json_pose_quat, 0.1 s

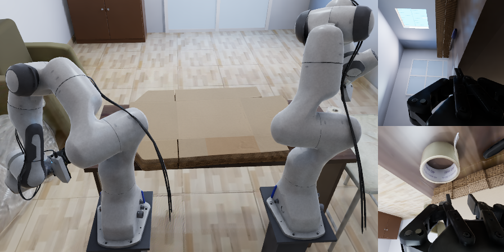R 539 -541 116, 31 53 -79, -86 51 1, 37. L 381 529 2, 70 -72 3, -1 -5 -100, 1. Camera -691 105 895, 80 -4 -60, -5 -100 0
{"right": {"position": [0.539, -0.541, 0.116], "rotation": [0.278, -0.469, 0.823, 0.162], "gripper": 0.037}, "left": {"position": [0.381, 0.529, 0.002], "rotation": [0.257, -0.275, 0.641, -0.669], "gripper": 0.001}}

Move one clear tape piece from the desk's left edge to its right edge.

{"right": {"position": [0.540, -0.508, 0.137], "rotation": [0.231, -0.363, 0.893, 0.134], "gripper": 0.036}, "left": {"position": [0.382, 0.526, 0.016], "rotation": [0.258, -0.276, 0.641, -0.669], "gripper": 0.000}}
